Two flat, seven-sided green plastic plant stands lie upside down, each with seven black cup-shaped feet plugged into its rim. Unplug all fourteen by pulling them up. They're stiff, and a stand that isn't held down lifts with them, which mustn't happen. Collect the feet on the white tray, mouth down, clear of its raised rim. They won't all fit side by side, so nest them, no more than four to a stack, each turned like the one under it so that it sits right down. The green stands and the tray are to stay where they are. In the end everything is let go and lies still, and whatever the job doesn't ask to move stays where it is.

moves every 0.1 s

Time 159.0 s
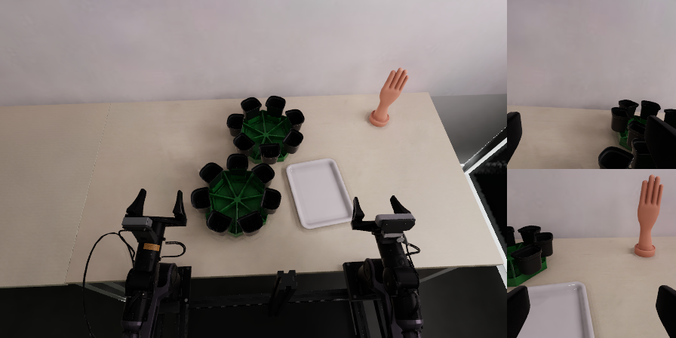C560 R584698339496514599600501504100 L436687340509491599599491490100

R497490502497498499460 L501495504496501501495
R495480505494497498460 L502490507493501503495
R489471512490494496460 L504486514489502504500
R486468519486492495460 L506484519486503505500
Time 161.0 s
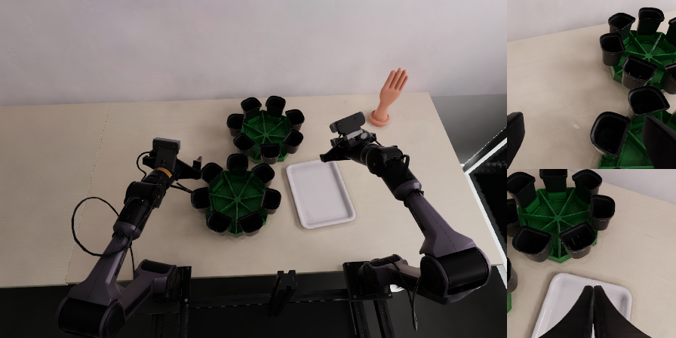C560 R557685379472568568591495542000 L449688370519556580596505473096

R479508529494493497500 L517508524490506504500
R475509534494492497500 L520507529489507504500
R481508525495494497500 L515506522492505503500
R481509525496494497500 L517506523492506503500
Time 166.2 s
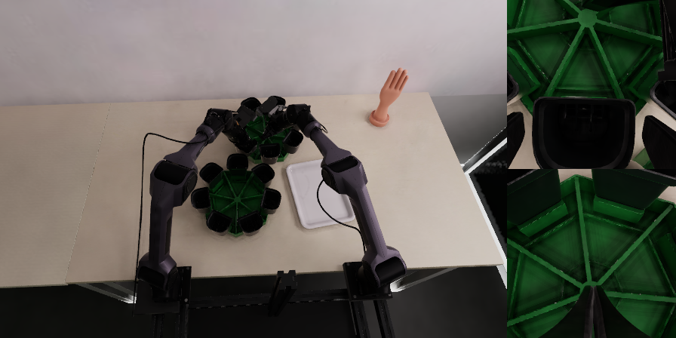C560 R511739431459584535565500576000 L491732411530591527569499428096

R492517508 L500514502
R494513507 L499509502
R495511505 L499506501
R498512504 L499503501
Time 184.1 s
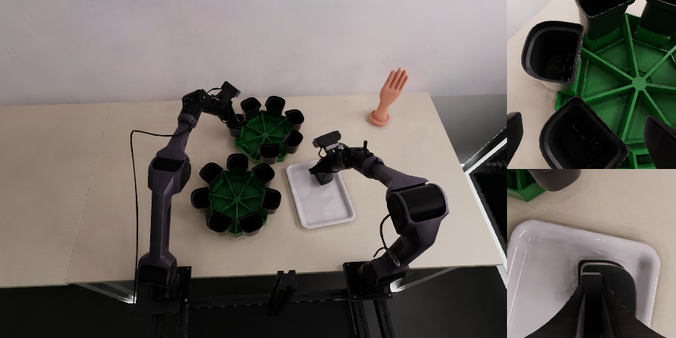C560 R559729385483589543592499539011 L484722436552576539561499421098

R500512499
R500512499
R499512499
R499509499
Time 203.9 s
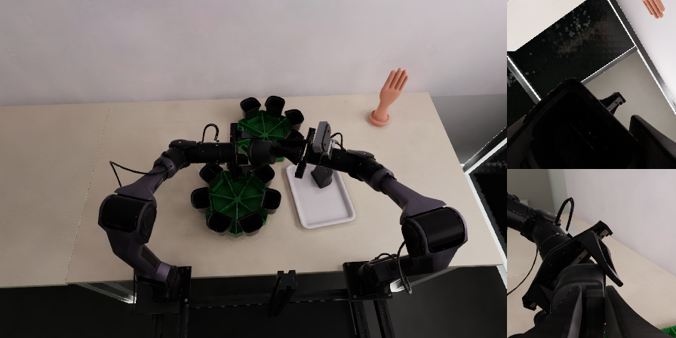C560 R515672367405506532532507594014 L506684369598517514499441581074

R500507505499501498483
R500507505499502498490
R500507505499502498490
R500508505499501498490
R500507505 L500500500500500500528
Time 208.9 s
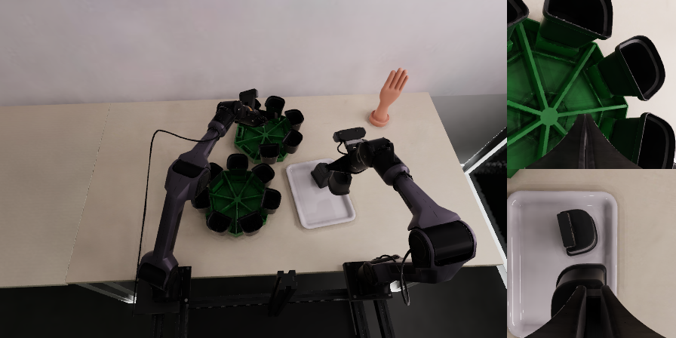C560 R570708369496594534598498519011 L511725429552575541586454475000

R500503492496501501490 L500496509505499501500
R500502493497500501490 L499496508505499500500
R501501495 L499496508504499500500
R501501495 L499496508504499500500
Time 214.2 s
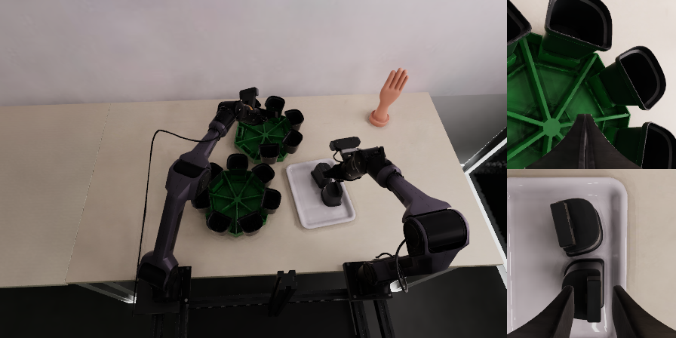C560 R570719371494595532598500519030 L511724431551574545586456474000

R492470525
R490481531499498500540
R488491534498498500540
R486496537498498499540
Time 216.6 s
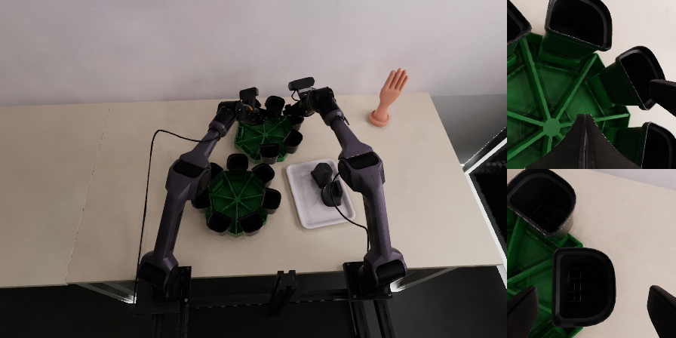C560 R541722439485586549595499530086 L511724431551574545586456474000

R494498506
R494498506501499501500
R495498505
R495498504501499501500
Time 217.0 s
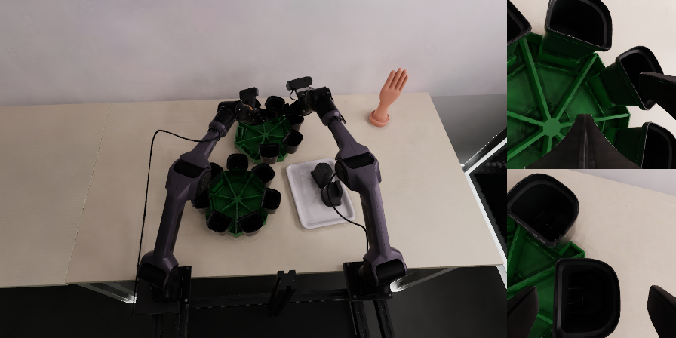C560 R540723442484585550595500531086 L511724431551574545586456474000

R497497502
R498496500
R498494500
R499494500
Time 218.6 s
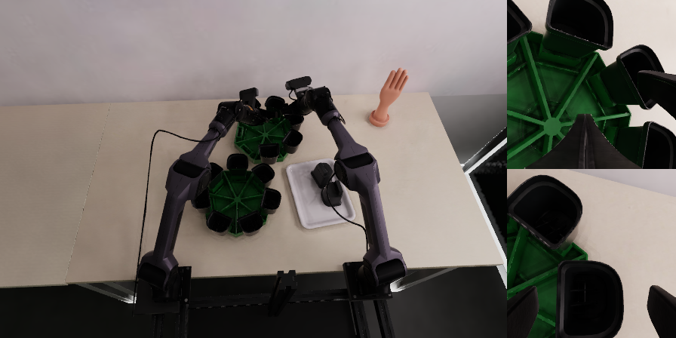C560 R539723442484585550595500531086 L511725431550574544586456475000

R499518501 L501524501
R499525502 L501532502
R499525502 L502535502
R499524502 L502536502
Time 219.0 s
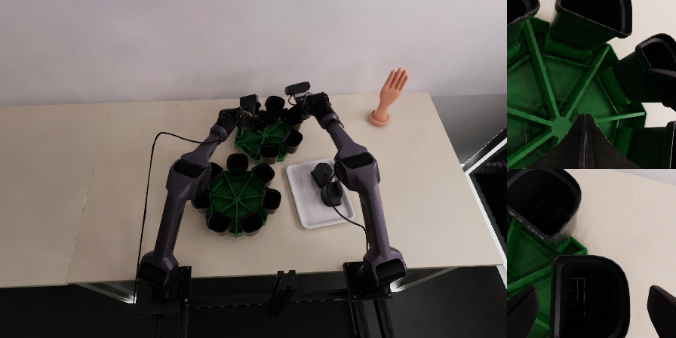C560 R539729441484585550595500531086 L511733431550574545586457474000

R499519502 L501532502
R499517502 L500528502
R499514501 L500522502
R500512501 L500519502
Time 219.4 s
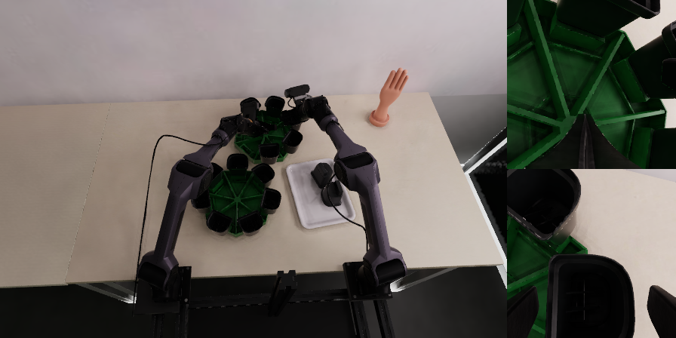C560 R539732442483584551595500531086 L511741431551574545586457474000

R500511500 L500519502
R500510500 L500520503
R500510500 L499523501499500500500
R500509500 L499525499498501500500
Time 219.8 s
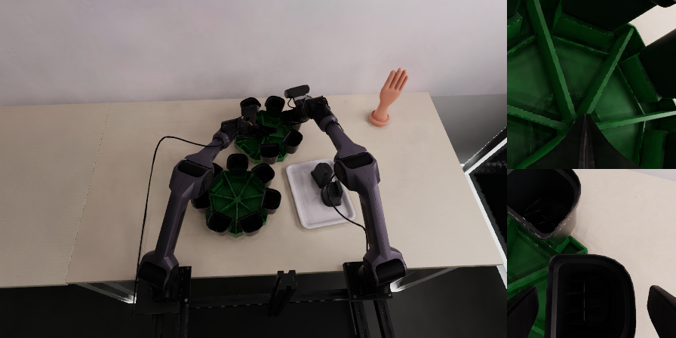C560 R539733442483584551595500531086 L511745431551573545586457473000

R500508500500500500484 L497519495496501501500
R500506500500500500484 L495518490493500503500
R500503500500500500468 L494518490492500503500
R500500500500500500475 L495518491493500502500
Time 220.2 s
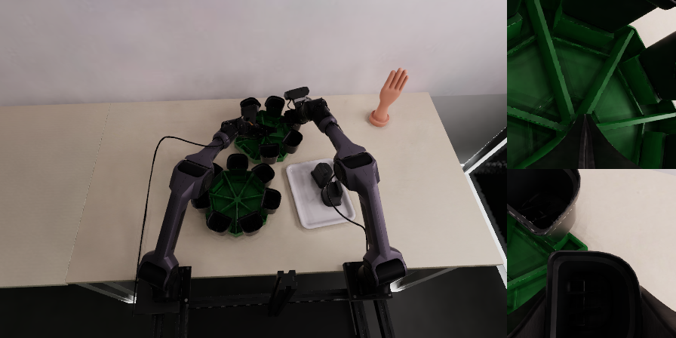C560 R539734442483585551595500531060 L511745432551573545586456475000

R500499500500500500486 L496517492494501502500
R500499500500500500486 L496518492495502502500
R500500500500500500486 L496518492495501502500
L496517493495501502500
L496517493495501502500
L497530489493502503500
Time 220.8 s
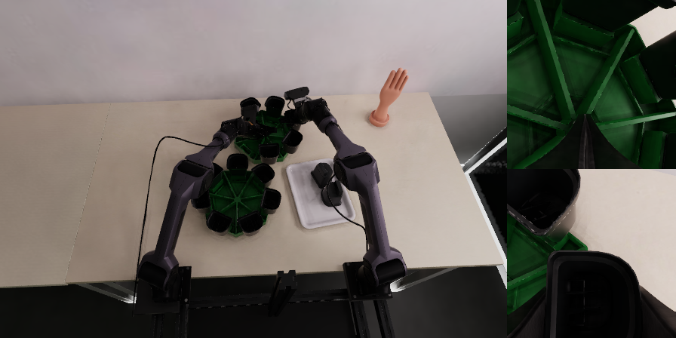C560 R539734442483584551595500531060 L511745431551574545586456475000

L498544485491503504500
L498553483490503505500
R499488504503500501490 L497552483490503505500
R498478507506500502490 L496550484491502504500
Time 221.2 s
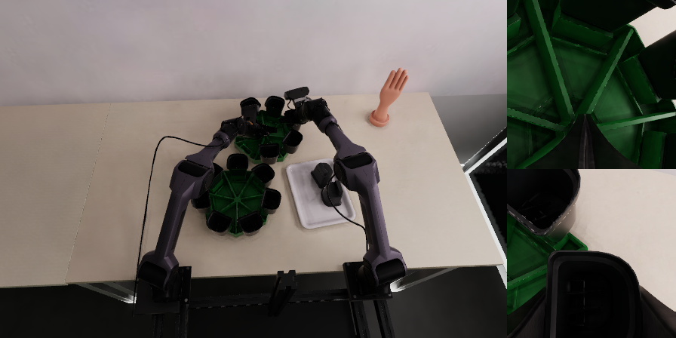C560 R539734442483584551595500532060 L512745432551574544586456474000

R497476508506500502490 L496550483490502504500
R497477507506500502490 L495550483490502504500
R497477507506500502490 L495550483490501505500
R497478507506500502490 L495550483490501505500
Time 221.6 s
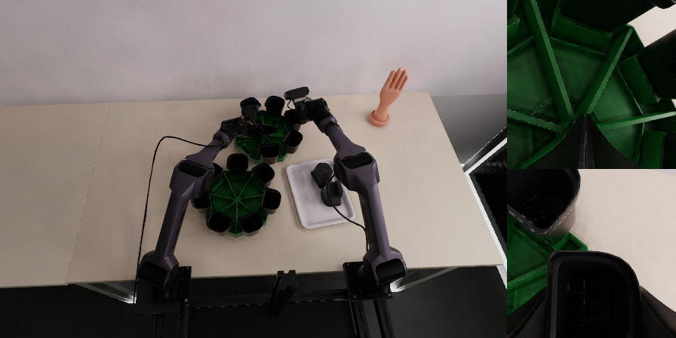C560 R539734442483585551595500532060 L512745432551573544586456473000

R497477507506500502490 L495550483490501504500
R498470507508500502490 L495550483490501504500
R498465506509500503490 L495550483490501504500
R499462505510500503490 L495550483490501505500
R498463505509500503490 L495550483490501505500
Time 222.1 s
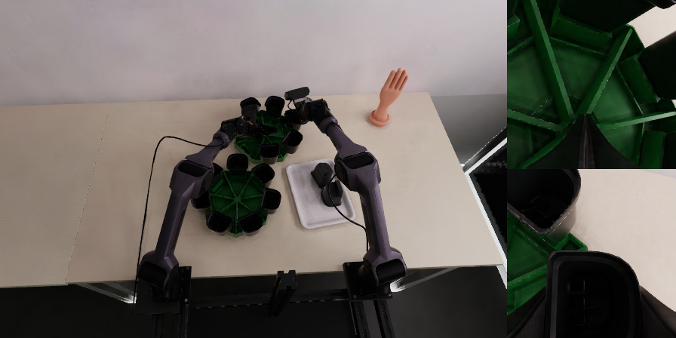C560 R539733441483584552595500532060 L512745432551573544586456473000

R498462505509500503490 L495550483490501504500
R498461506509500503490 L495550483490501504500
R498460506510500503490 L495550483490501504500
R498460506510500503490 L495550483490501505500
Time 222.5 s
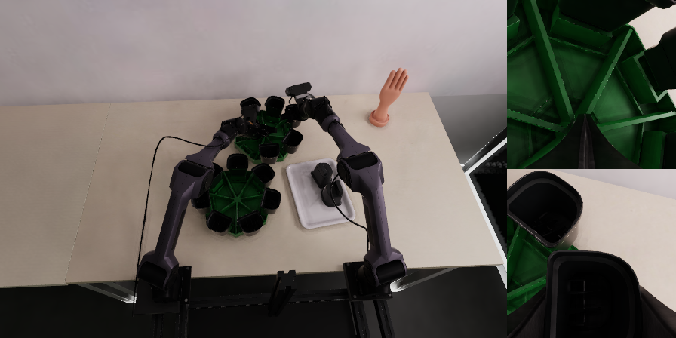C560 R539725443481579558595500532055 L512745432552573544586456473000

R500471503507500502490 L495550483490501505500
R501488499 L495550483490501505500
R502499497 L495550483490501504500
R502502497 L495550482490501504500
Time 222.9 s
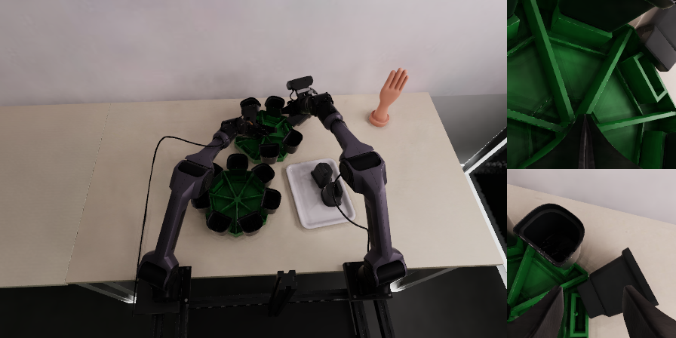C560 R538719444480576562595499532046 L512745432552573544586456473000

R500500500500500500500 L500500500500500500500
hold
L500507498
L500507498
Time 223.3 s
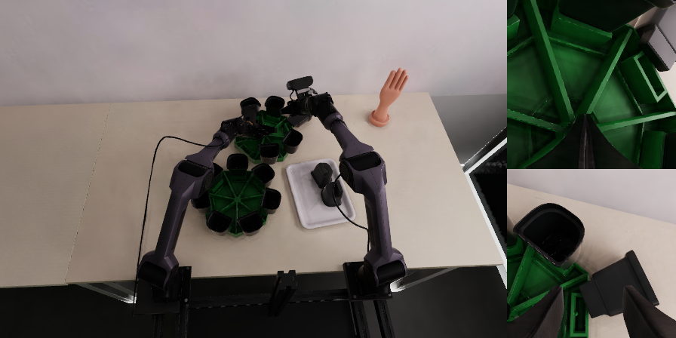C560 R538719444480576562595499532046 L512745432552573544586456473000

R501502501499503502540 L500499498
R502504501498506503540 L500492497
R503506502497511506529 L500478495500502500500
R504509503496514508510 L500465493502504500500
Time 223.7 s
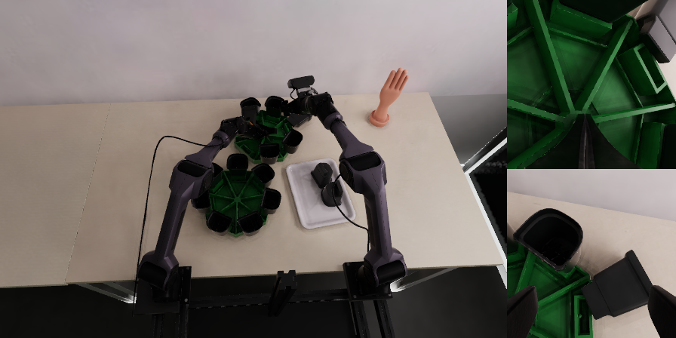C560 R538718444480575563596503527087 L511745430551575541586456473000

R505511503496513506500 L500460496504504500500
R506513502496513506500 L499450497509506499540
R507514502496514506500 L499444495513509499540
R506514502496514506500 L499446494514510499540
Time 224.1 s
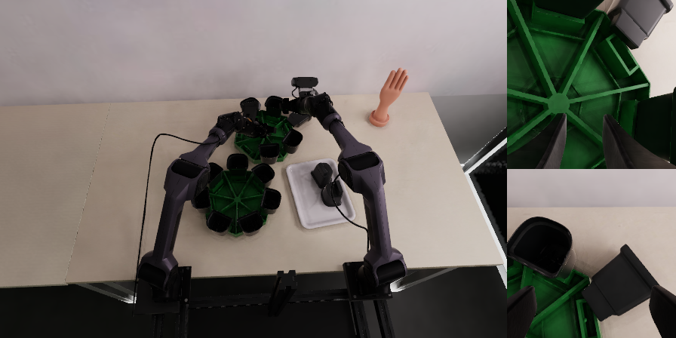C560 R539720445483576563599513510089 L511734425553576538584460462038

R506514502496515506500 L499445491514510498531
R506514503497516507500 L498445488515510497517
R506513502497514506500 L498451490513508497506
R507513502497514507500 L497450489515509497500
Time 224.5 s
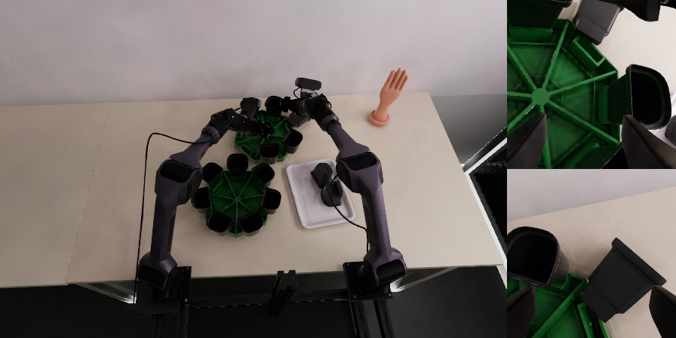C560 R541723445487576564597522493089 L510723418559572537577464448062

R507513503497515507500 L496449487516509497500
R506511503498513506500 L495455490515507497500
R506512503498514507500 L495454489516507497500
R506513503498516507500 L493453487517507498500
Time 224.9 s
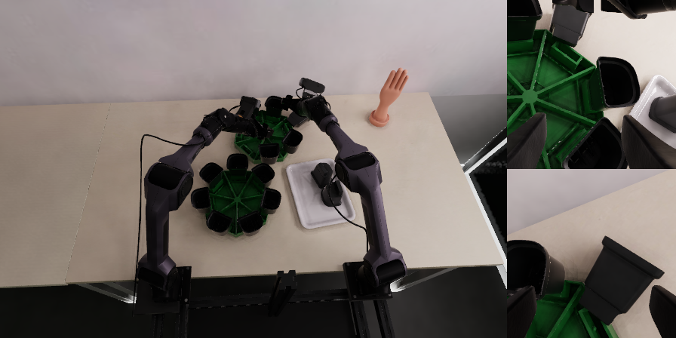C560 R542725446491576564593530478089 L509713411564567537569470434062

R506512503498513506500 L494459491515505498500
R506512503499514507500 L493458489517505498500
R507513502499516508500 L491457485518505498500
R506511502499513506500 L492463490515503498500
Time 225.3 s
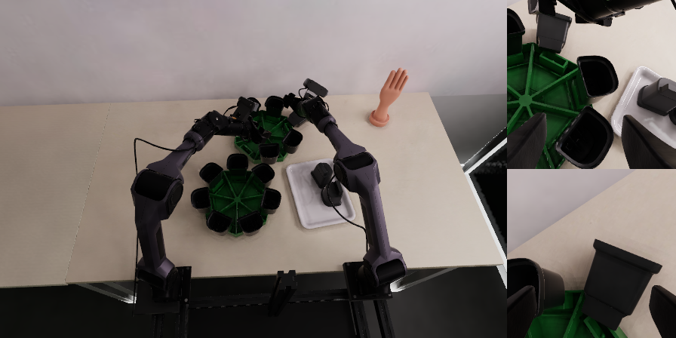C560 R543727447494575565585538464089 L507705404568563539562480424062

R506513502498513506500 L492462490516503497500
R506514501498513506500 L491464489515502498500
R506513501499513505500 L491467490515502498500
R506512501499512505500 L491468491514501498500
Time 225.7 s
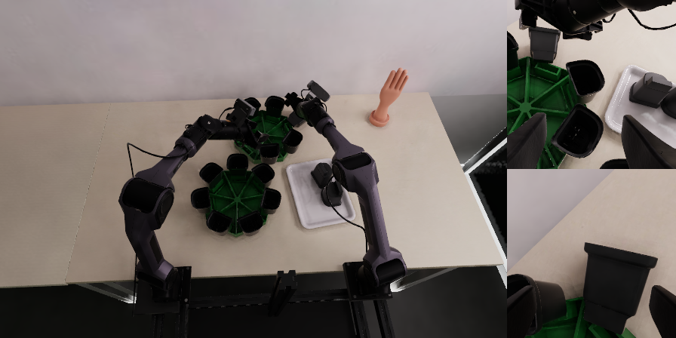C560 R544729448497575566576545452089 L505698398571558540556489418062

R506511501499511504500 L492471494513500498500
R505511501499509504500 L492474496511500498500
R505510501499508503500 L493476498510499498500
R504509500499507502500 L493478499509498498500
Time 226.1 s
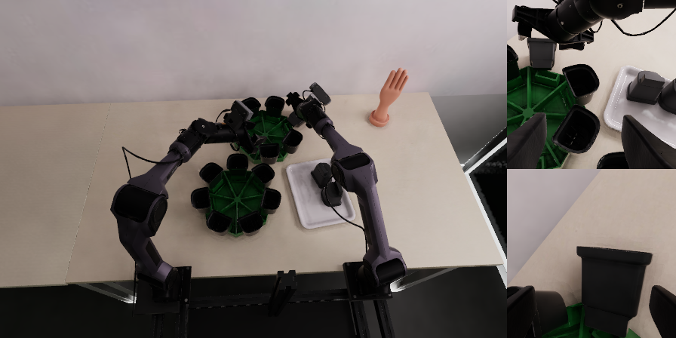C560 R545730448499575566568549445089 L504694394572555542552496415062

R504508500499505501500 L495480501507498498500
R504508500499505501500 L495480502507497498500
R504508501499506502500 L495480502507497497500
R505509501500507502500 L494480500508498497500
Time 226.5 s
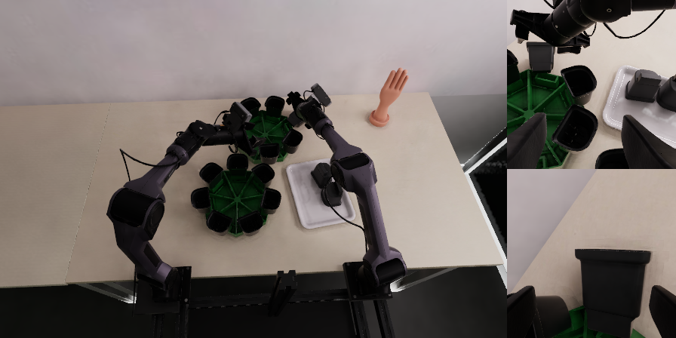C560 R545731449500575566563552442089 L503693392573554542551499414062

R505509500499506501500 L495481502507498497500
R504508499499504500500 L495482504506497498500
R503509499 L496484506505496498500
R503508499 L496485506504496498500
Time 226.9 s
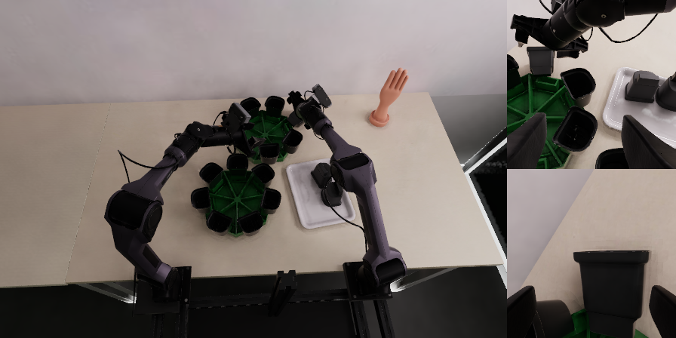C560 R546731449501575567559553440089 L503692391574552543550501413062

R503508499 L496486506504496498500
R503508499 L497486506504496498500
R503506499 L497488506503497498500
R502504499 L499492504502498498500
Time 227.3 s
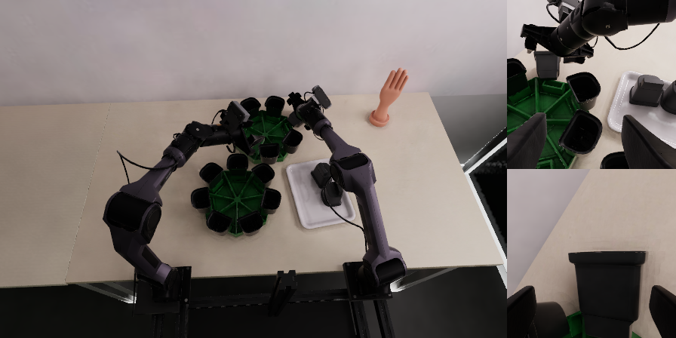C560 R546732449502575566560552439089 L502689392573551546552503415062

R502502499 L500494502
R501501499 L500496502
L500497501
hold
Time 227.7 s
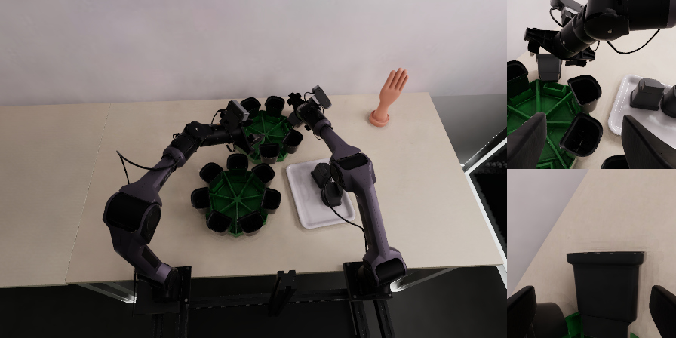C560 R546733449502575566560552439089 L502689393573550547553502415062

hold
hold
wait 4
R501505502
R501509505501499499500
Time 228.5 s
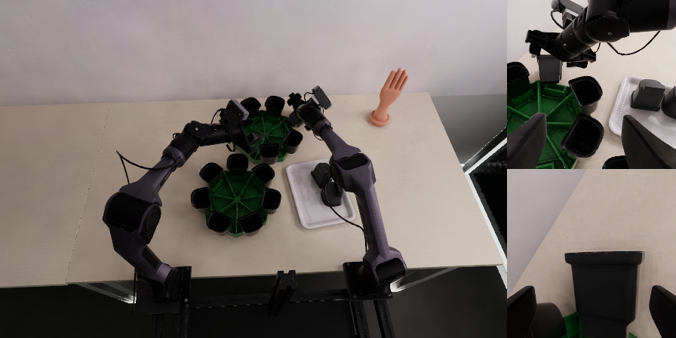C560 R546734449503575566560551438089 L502688393573549547553503415062

R501516507
R500517509
R499515510
R499507508
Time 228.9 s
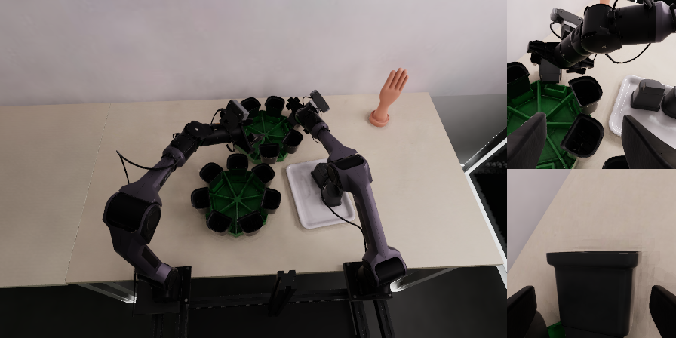C560 R546740450503576565561550438089 L502688393573549547553503415062

R500505507
R501503508
R501504508
R501505507
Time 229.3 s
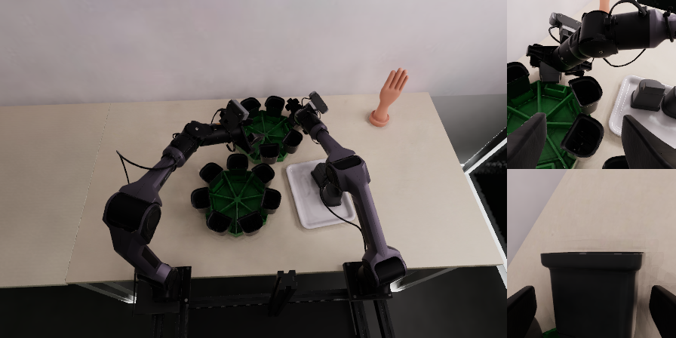C560 R546743451503576565561550439089 L502688393573549547553503415062

R502502506
R502502506
R502502507
R503502507
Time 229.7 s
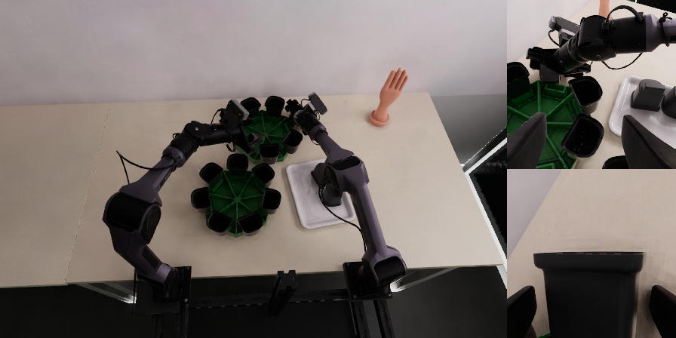C560 R546745452503576565561550439089 L502688393573549547553503415062

R503500506
R503498505
R503498504
R504498503
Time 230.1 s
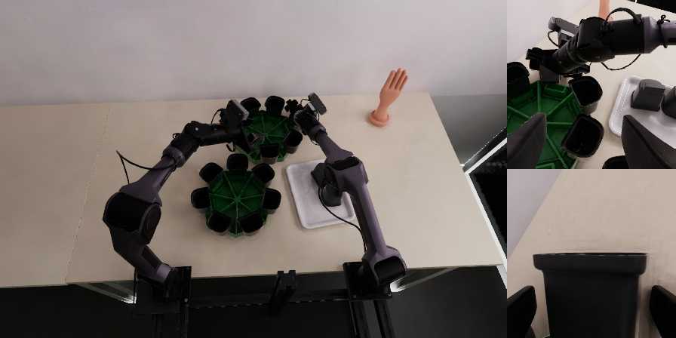C560 R546745452503575566561551439089 L502688393573549547553503415062

R504498503
R503498503
R502499502
hold
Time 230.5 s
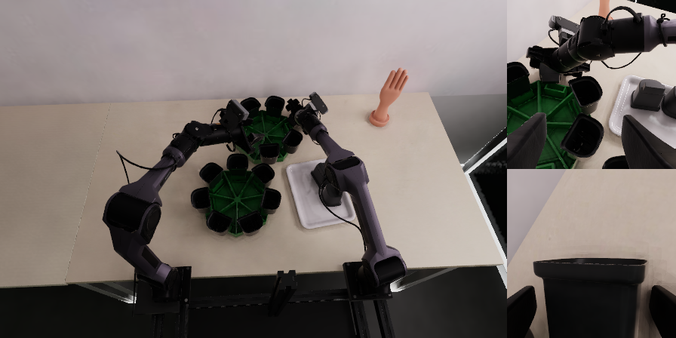C560 R547745453503575566561551439089 L502688393573549547553503415062

hold
hold
hold
R499500500500500500462
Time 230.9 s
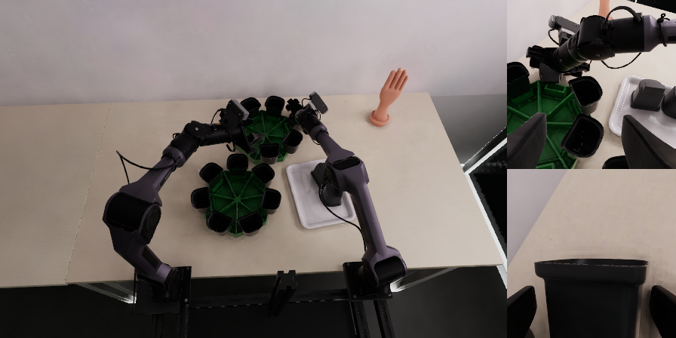C560 R547745453503575566561551440082 L502688393573549547553503415062

R500500500500500500462
R500500500500500500476
R500500499500500500483
R500500499500500500484
R500500499500500500484
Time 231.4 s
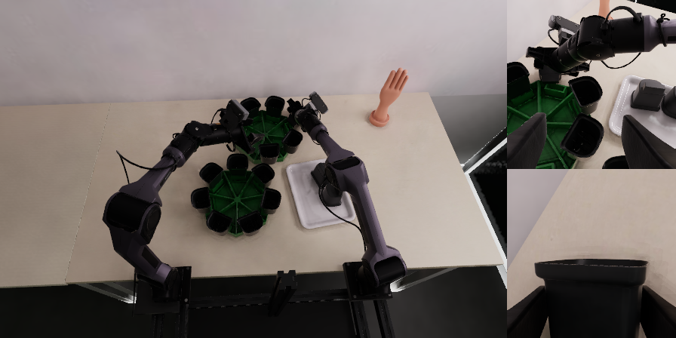C560 R546745453503574567561551440068 L502688393573549547553503415062

R500496499
R500492499
R500483498
R501474498
R501462498
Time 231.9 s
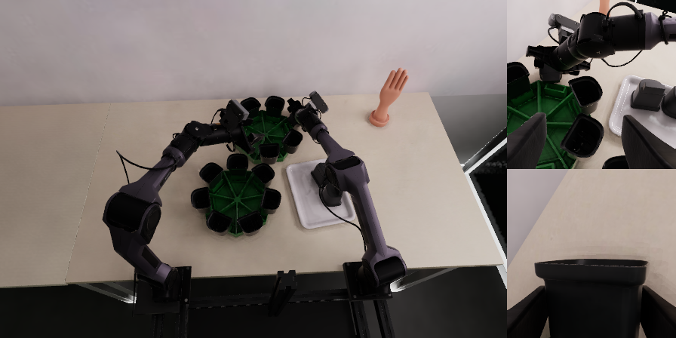C560 R547743453503575566562550439068 L502688393573549547553503415062

R500452500
R500461500
R501474500
R501487499
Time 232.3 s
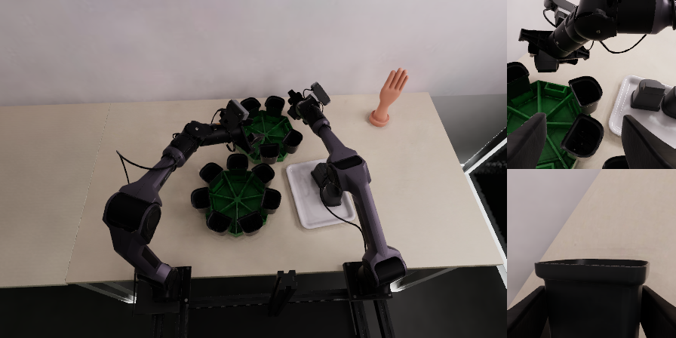C560 R546733453502575567562551440068 L502688393573549547553503415062

R501493499
R501493499
R501492499
R501493500
